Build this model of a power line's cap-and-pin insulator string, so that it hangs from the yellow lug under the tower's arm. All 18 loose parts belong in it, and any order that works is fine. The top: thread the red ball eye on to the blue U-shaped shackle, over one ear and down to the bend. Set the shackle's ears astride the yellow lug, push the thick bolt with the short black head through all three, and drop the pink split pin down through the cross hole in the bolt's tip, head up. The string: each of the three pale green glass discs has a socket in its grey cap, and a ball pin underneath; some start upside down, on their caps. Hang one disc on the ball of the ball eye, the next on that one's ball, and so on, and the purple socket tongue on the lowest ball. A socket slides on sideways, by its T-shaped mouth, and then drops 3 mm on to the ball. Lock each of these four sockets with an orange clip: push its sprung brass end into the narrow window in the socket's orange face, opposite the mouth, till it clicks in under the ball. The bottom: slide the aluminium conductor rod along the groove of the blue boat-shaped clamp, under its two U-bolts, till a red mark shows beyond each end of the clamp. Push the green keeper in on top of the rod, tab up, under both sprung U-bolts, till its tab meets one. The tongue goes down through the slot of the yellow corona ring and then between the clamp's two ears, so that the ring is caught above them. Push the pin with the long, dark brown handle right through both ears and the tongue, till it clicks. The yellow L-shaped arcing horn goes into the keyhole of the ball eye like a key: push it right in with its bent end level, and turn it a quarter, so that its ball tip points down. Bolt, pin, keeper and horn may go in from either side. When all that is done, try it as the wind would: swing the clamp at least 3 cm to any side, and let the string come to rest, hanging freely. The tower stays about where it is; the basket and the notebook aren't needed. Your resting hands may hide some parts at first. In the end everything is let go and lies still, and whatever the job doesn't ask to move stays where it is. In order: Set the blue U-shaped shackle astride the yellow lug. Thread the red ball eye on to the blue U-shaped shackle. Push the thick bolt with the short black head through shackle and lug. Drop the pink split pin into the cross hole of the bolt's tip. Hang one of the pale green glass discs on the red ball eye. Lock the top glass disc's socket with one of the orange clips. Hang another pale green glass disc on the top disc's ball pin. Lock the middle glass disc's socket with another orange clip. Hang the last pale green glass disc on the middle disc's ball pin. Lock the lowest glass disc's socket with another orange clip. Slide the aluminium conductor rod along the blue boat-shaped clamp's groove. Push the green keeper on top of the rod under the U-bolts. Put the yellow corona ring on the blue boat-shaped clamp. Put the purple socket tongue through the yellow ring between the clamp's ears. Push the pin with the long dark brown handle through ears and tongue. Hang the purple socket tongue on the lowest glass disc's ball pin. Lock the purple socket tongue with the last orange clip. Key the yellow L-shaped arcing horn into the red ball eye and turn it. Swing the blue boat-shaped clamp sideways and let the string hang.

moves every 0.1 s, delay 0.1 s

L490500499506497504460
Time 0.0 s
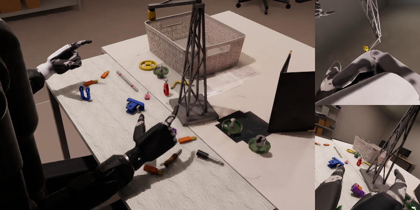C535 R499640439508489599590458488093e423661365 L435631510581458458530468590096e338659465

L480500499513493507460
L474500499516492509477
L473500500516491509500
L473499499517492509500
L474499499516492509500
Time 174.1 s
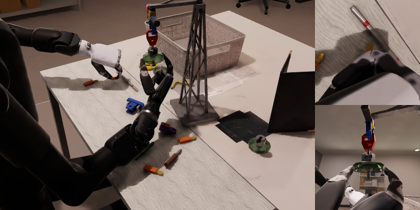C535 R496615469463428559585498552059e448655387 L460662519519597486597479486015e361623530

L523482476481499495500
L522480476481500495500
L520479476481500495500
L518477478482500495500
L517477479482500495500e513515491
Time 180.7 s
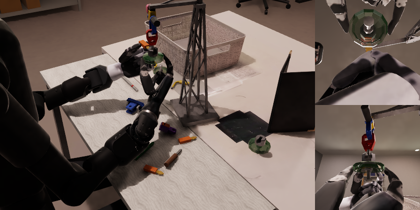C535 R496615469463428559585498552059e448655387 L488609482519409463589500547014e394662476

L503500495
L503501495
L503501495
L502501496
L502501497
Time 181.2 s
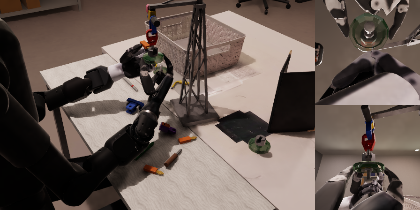C535 R496615469463428559585498552060e448655387 L489609480519409463589499546014e394662475

L501501498
L501501499
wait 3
R501499500 L502501497
L503500495
L505501493
L505501493
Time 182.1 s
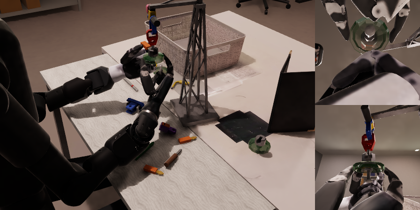C535 R496615469463428559586498552060e448655387 L490609479519409463589499546014e395662475

R499500500500499499490 L505501492501501500500
L505501490
R498500501499498499490 L506501490501502501500
R498499501 L506501490
R498500502 L506501488504503496500
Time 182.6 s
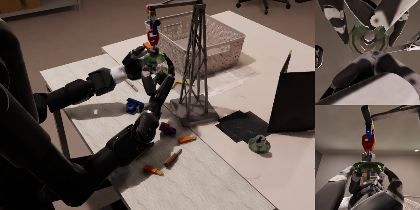C535 R497615468463429559586498551060e449655386 L491609477518409462589499546014e397662473

R497501502499497499490 L506501487507503491500
R496501502499497499490 L507502486502503499500
R496500503 L507502486496503509500
R494501504499497500490 L505503486494503513500
R493502505499497500490 L503504485494504514500
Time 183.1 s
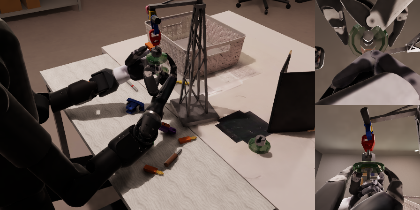C535 R498615467463429559586498551060e450655386 L493608476520409464588501547014e398661473

R493502505499497499490 L503504485496504509500
R492502504499497499490 L502503485499504504500
R493502504499497499490 L503504486500505502500e500500501
R493502504 L503504485501505502500
R493502504 L504503485502504502500
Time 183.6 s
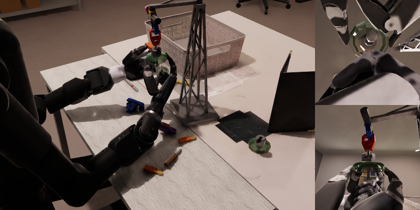C535 R498615467462429559585497552060e450655386 L493609476526409468588509547014e396662471

R493502504 L504503485502504502500
R493502504 L504503485502504502500
R493502504 L504503486501504502500
R495500503499499500490 L502502488501504501500
R497499501500499500490 L501501490501503500500
R500499500500500500490 L500501493
R501498498501501500490 L499500494500502500500e498499507
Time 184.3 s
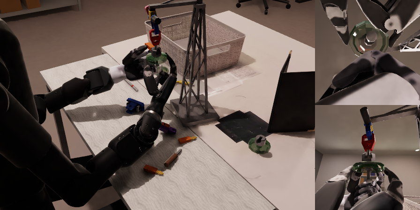C535 R498614467462429559585498552060e450655386 L493609476526409468588509547014e396662472

R503497497 L498499497500501499500
R503497497 L499499496
R503497497 L499499496
R503498498 L499500496
R503498498501502500521 L500500496501502500521
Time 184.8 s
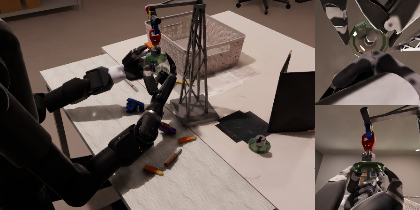C535 R498614467462429559585498552060e450655386 L493609476526409469588509547014e396662473

R503498497501502500521 L500500496500502500521
R503499498501501500511 L499500495500502500511
R503500498 L499500500
R502499499
hold
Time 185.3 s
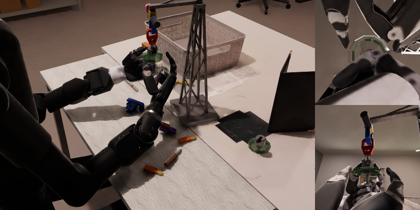C535 R498614467462429559585497552068e450655386 L493609475525409468589509546023e396662473

hold
hold
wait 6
R498502502498501500507
R496504504497501501507
R495505504496501501506
